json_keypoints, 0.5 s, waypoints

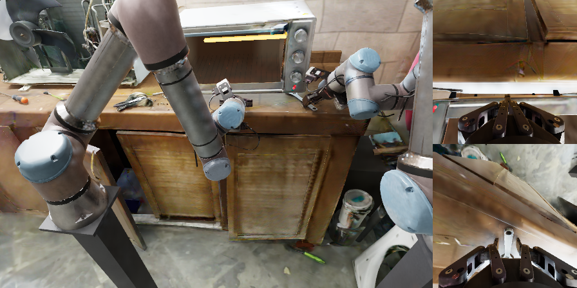R 564 -210 16, 52 32 -79, -51 86 1, 46. L 534 81 40, 93 3 -37, -3 100 1, 0. Camera -355 -16 577, 74 17 -65, 16 -98 -7
{"right": {"points": [500.6, -248.2, 110.8, 580.5, -237.9, 16.0, 546.6, -181.5, 16.4]}, "left": {"points": [423.0, 76.9, 84.5, 533.9, 90.8, 39.7, 534.6, 70.8, 39.6]}}

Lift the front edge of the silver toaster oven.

{"right": {"points": [499.7, -248.2, 104.3, 579.6, -238.1, 9.4, 545.7, -181.6, 9.8]}, "left": {"points": [423.1, 76.6, 84.7, 534.0, 90.5, 39.9, 534.7, 70.5, 39.8]}}
